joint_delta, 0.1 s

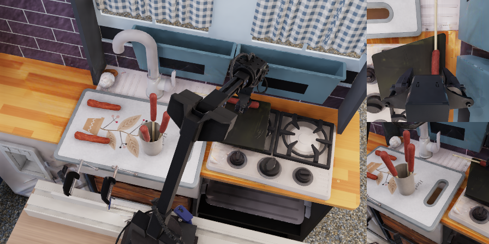R joints -20 29 -6 8 61 -110, 392 -121 72, 11 8 -99, 99 -6 11, 55. Camera -223 -94 878, 54 11 -84, 22 -98 1

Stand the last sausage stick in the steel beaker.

R502505502500489500501
